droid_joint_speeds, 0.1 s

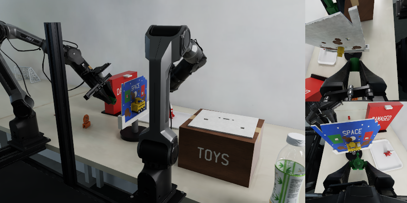R joints 7 95 -65 49 63 -100, 314 -109 203, 9 69 -71, 99 -10 3, 44. L joints -37 75 -41 -29 28 72, 223 64 179, 35 -53 -77, -93 -12 -34, 26. Camera -507 -614 491, 79 52 -31, 55 -84 0

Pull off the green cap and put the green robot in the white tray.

[-0.05, 0.48, -0.37, 0.03, -0.01, -0.02, 1.00, -0.37, -0.08, 0.45, 0.97, -0.71, -0.95, 1.00]
